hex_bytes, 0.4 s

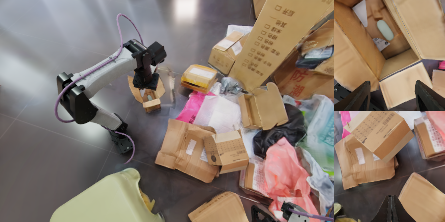R 253 518 -70, 4 79 61, 79 35 -50, 0. L -88 613 409, 1 100 10, 98 1 -18, 47. Camera 810, 0 90 43, 100 0 0

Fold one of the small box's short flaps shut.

800800800800800800FFF7188887E980D8B4BAB64B
